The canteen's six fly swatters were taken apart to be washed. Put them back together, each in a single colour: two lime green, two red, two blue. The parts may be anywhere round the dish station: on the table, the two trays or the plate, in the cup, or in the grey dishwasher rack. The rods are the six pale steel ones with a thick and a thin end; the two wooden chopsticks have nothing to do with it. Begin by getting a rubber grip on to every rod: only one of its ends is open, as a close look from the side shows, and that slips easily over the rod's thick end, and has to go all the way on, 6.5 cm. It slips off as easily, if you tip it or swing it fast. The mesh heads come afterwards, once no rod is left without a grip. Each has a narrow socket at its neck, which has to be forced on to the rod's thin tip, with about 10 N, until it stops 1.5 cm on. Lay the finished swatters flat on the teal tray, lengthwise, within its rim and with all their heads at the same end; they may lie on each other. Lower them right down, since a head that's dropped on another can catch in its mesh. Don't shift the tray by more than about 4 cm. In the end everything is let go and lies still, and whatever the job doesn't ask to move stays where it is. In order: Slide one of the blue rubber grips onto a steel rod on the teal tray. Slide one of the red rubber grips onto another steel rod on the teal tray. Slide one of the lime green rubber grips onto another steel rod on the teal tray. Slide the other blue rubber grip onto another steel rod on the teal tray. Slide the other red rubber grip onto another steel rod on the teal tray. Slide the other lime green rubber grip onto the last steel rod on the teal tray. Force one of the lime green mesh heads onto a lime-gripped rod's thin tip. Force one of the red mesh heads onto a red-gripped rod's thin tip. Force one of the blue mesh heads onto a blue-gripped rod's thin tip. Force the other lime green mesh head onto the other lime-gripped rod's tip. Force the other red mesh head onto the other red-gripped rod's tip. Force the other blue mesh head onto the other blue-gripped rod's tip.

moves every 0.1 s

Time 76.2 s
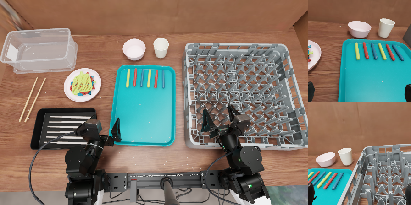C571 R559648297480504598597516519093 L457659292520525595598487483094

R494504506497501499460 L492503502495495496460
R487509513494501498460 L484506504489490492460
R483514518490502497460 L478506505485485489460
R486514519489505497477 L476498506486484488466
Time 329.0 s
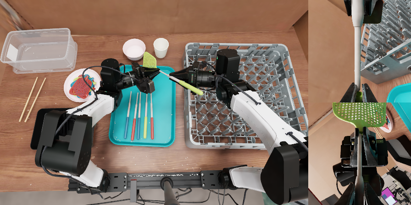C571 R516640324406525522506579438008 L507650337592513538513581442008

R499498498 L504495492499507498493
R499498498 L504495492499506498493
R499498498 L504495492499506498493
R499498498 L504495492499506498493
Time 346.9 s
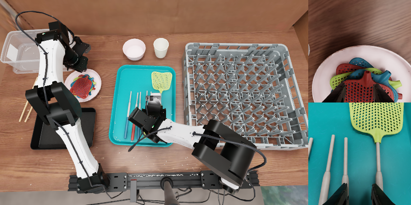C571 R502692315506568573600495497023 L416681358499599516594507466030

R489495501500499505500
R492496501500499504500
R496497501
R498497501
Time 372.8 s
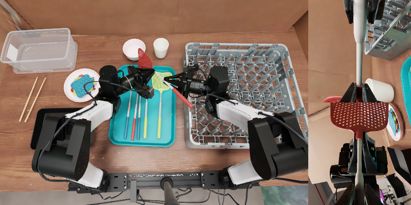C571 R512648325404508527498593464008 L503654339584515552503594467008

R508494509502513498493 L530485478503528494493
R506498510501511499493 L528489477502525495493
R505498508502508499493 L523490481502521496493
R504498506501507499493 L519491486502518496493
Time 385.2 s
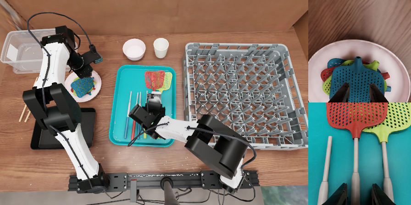C571 R502697319506569572600499493024 L425681350503599511566506425023

R500498501
R497488505
R493477509
R483474505
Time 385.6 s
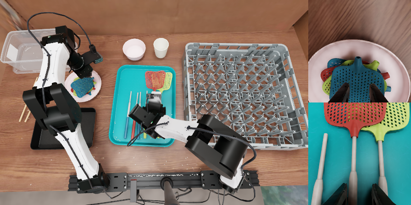C571 R503696318509570571600494493024 L425681350503599511566506425023

R472472502503499505500
R467478499504499506500
R466485497503499506500
R471491499503500505500
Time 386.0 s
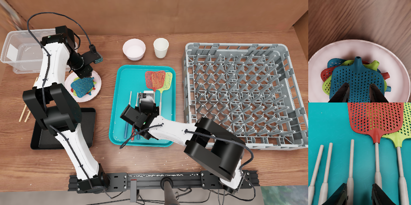C571 R494692317505569573600495497024 L425681350503599511566506425023

R481495500502501504500
R484495501501502504500
R484494501501502504500
R482493502502501504500
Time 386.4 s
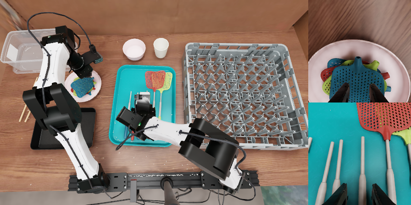C571 R491693316505568573600495497024 L425681350503599511566506425023

R483494501502501504500
R484494501501501504500
R484494501501501504500
R484493501501501504500
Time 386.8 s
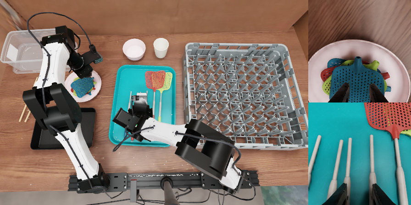C571 R488693316505568573600495498024 L425681350503599511566506425023

R486493501501501504500
R489493502501502504500
R492493502501502504500
R493493503501502504500
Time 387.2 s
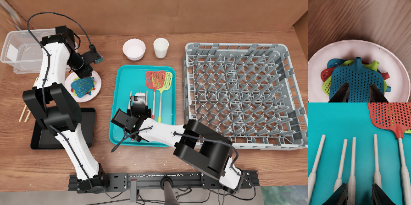C571 R487693315505568573600495498024 L425681350504599511566506425023

R493494502501501504500
R493494502501501504500
R493494502501501503500
R494495502
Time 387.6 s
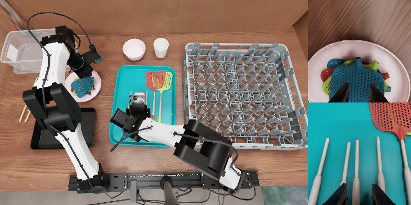C571 R485692316503567574600498497024 L425681350504599511566506425022

R497498501
hold
R501502499
hold
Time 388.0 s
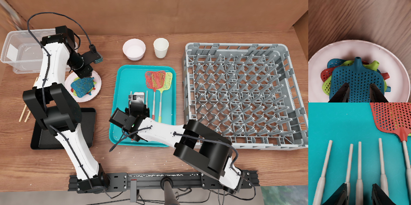C571 R485691316503567574600499497024 L425681350504599511566506425022

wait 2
L499510501500501501500
L499520503499503501500
L499528502498503502500
L500535497496503501500
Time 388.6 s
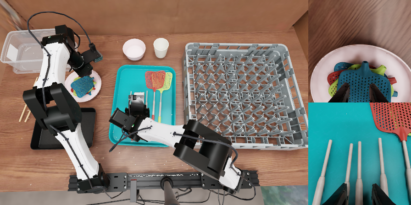C571 R485691316503567574600499497024 L424681353503599515565510425022

L500536493494503501500
L501535491493503501500
L501531493494503501500
L501529493495503501500
